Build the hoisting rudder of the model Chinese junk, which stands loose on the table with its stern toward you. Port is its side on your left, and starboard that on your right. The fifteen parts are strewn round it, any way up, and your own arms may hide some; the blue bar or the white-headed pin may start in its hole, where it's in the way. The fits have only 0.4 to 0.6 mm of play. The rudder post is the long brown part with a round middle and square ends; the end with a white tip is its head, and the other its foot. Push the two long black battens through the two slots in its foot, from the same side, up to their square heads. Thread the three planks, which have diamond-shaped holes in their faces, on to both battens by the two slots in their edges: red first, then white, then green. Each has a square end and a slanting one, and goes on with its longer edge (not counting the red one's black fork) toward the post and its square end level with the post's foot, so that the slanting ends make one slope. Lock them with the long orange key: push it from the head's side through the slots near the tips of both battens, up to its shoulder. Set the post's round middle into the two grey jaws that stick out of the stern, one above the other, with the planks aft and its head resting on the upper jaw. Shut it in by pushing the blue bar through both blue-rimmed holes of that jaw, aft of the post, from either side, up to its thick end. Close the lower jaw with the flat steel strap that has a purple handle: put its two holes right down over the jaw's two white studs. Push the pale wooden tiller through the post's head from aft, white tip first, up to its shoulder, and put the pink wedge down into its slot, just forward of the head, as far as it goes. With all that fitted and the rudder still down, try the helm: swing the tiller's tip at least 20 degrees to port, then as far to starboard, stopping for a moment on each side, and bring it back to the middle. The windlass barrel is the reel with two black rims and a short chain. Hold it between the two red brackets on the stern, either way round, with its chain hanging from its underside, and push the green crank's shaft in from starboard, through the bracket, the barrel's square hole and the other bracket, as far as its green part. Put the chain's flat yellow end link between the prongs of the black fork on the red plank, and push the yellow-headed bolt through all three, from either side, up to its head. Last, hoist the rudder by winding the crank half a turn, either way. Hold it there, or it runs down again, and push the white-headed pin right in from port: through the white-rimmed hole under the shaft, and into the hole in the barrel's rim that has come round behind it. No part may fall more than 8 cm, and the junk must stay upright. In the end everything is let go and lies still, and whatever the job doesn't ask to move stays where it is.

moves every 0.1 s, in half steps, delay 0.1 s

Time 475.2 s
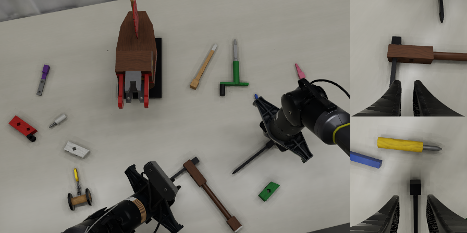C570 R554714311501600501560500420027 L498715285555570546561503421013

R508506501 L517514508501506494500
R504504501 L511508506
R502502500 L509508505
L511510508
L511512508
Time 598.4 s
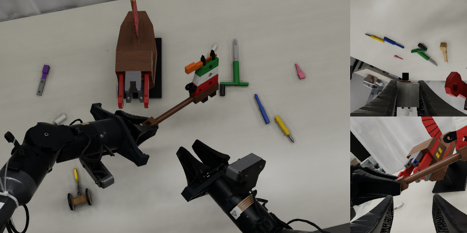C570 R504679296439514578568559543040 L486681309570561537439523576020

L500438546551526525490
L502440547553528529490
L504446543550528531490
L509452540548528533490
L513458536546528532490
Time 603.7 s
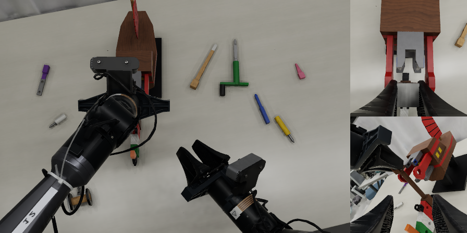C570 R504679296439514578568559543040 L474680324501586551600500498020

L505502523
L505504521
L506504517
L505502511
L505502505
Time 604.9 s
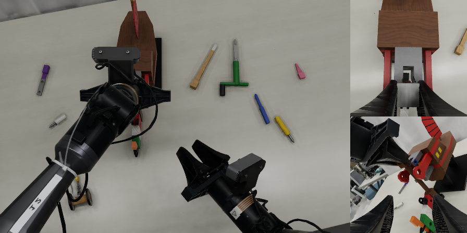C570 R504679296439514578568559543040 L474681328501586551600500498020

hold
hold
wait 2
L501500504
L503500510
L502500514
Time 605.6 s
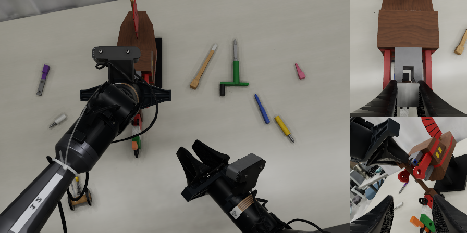C570 R504679296439514578568559543040 L474681328501586551600500498020

L500500516
L498500514
L498500514
L500500516502500502490
L500498514
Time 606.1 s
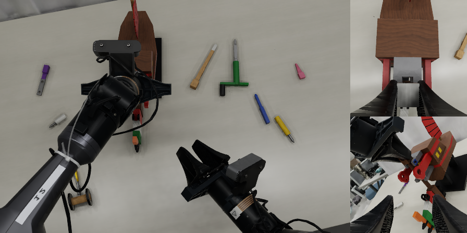C570 R504679296439514578568559543040 L475681332501586551600500498020

L498498512
L498498512
L499500510
L497502506
L497502504
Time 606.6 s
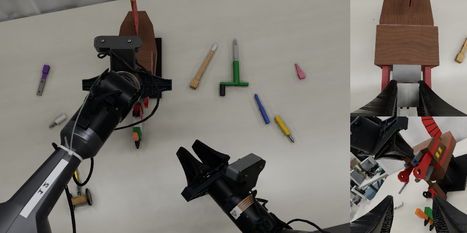C570 R504679296439514578568559543040 L475681333501586551600500499020

hold
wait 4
L500500502500502500514
L500500502500502500507
hold
hold
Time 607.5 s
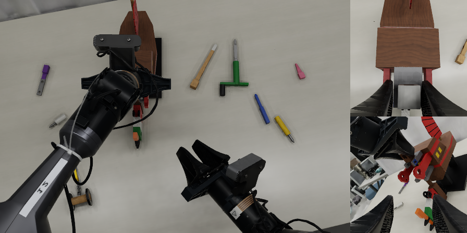C570 R504679296439514578568559543040 L474681334501586552600500498027

L502504498
L502504498
L502504498
R509484507503500496496 L501494490
R516468514505502493500 L502484484498498500500
R541492544503502474491 L498466469498502502500
R561524571504504456493 L492450457496508503500
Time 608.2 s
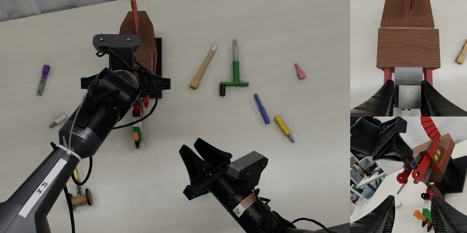C570 R507677298441517579572555543033 L474679333500586551600501498027

R576554579499504447490 L487456448493532505504
R580568569495500445492 L477472445491550509500
R585572558491500448491 L473492448492562511506
R592576549488500452494 L472508452494566511505
R598582539486502454500 L477510459501566508506
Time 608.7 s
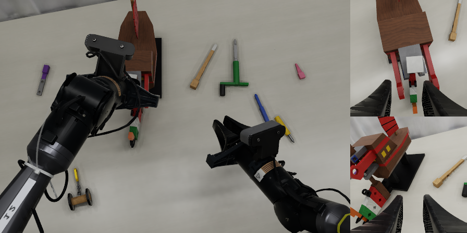C570 R525690313454540579588528537018 L470673324512588546594505466034

R603588532482502453500 L481506463507566507500
R608592520478502455500 L484500468513564506500
R611592515476502456500 L484498472518562504500
R600586509475502462500 L485500476524558505500
R586580507478502469500 L485500480527556506500
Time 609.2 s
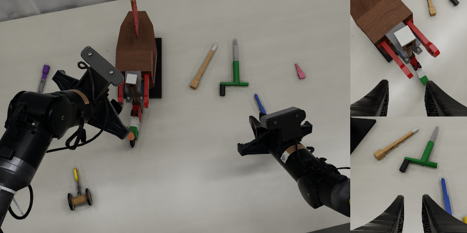C570 R547707319472563573595506532018 L465673319529585545569514429037

R557564512485500480500 L488502486527548506500
R534548519490500487500 L489504490527540506500
R514526516497498494500 L498512500522528503500
R506510513 L503520504516520502500
R501500508 L503516504508510501500
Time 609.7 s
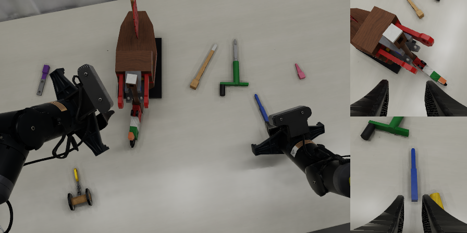C570 R555717320479572567595499531018 L464674318539577550546531417037

R499498508 L502512500
R499496508 L503512496
R499496508 L501512494
R499498506 L503512494
L503512494
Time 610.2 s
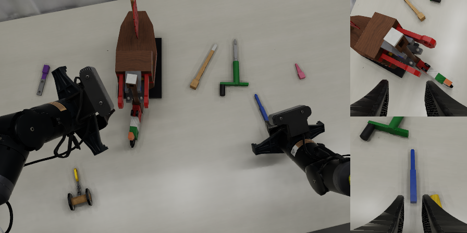C570 R555717321478571567595499532018 L464674319539576551544533417037

L503510494
L501506496
hold
hold
hold
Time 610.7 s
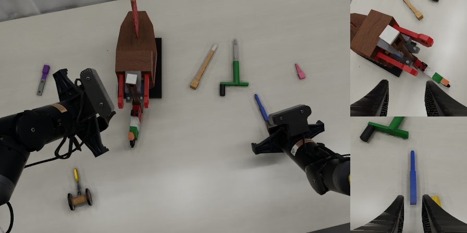C570 R555717321478571567595499532018 L464675318540577550545532416037

R499508510
R496516518
R496514516
R496514516
R496514516
R496514516
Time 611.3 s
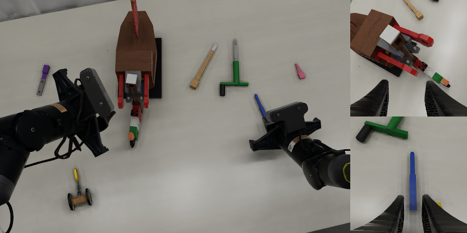C570 R554720324478571567595499532018 L464675318540577550545532416037

R497508510
R497508510
R497508510
R494510511
R494512511
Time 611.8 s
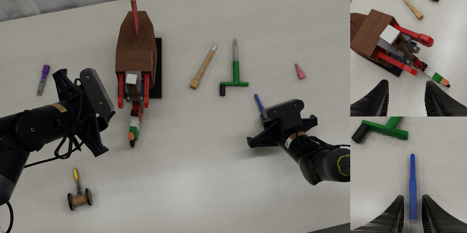C570 R553722326478571567594499533018 L464675318540577550545532416037

R497508508
R497504504
hold
hold
hold
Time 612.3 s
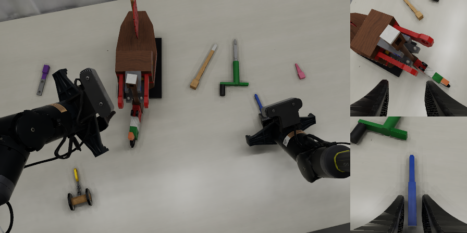C570 R553723327478571567595499532018 L464675318540577550545532416037

R498498500500500500483
R500498500500500500483
R500500500500500500494
R500500500500500500495
R500498500500500500495
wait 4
R500490500
R500478498
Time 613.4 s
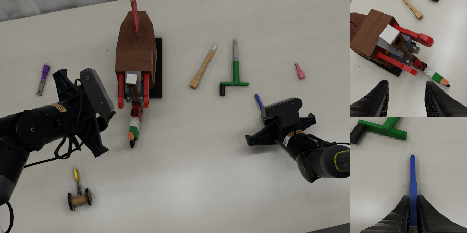C570 R553723327478571567595499532007 L464675318540577550545532416037

R504458517494496487495
R503442535489490474495
R486444545480476465495
R468456542473464462495
R446464527469454472495
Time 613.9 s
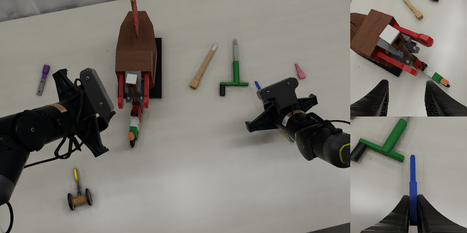C570 R551713336484579560590487542007 L464675318540577550545532416037

R447476507476456485495
R420478497471448494495
R396468490473438505495
R379454484477428509495
R374442473484422516495
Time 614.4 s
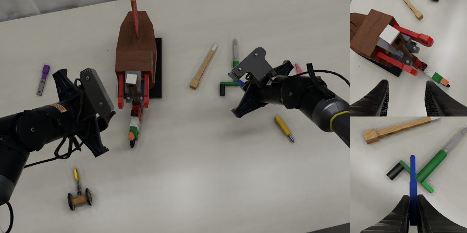C570 R534704339468587538566492575007 L464675318540577550545532416037

R373438467489424523495
R378432460495424526495
R381428456500426528495
R393434456502432529495
R403442457504440529495
